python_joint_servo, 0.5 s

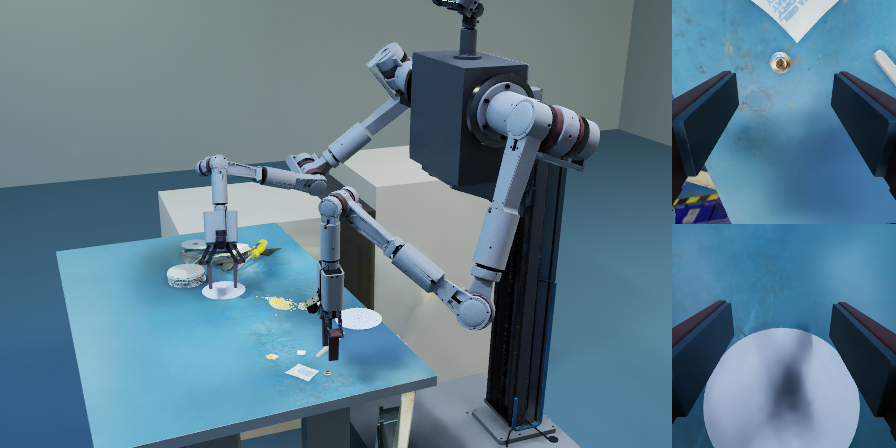R joints 140 -79 -110 -63 46 96 -59, 584 -158 42, 10 42 -90, 97 -23 0, 55. L joints -110 -80 129 -113 -23 121 -40, 448 279 59, 0 0 -100, -13 -99 0, 54. Camera 945 1676 883, -32 -88 -34, -94 34 0
right.servo_j([2.443, -1.386, -1.920, -1.097, 0.810, 1.670, -1.023])
right.gripper.move(0.055)
left.servo_j([-1.923, -1.404, 2.251, -1.972, -0.402, 2.116, -0.702])
left.gripper.move(0.054)

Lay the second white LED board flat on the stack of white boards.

right.servo_j([2.432, -1.389, -1.921, -1.124, 0.775, 1.667, -0.937])
right.gripper.move(0.056)
left.gripper.move(0.056)
